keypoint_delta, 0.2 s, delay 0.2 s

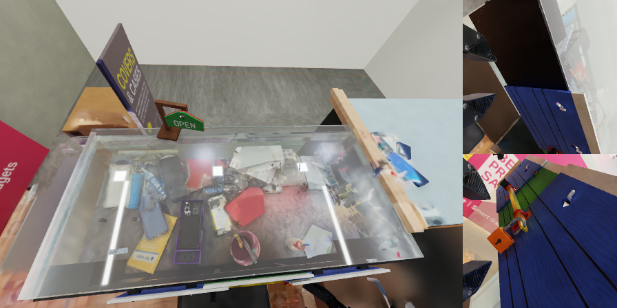R 256 612 -116, -84 13 53, 47 67 58, 78. L -291 542 -176, 42 57 70, 86 0 -51, 43. Camera 656, 6 86 50, 100 -7 0

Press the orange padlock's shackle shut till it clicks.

R494504505512464518485510484 L500500500504500498496500502
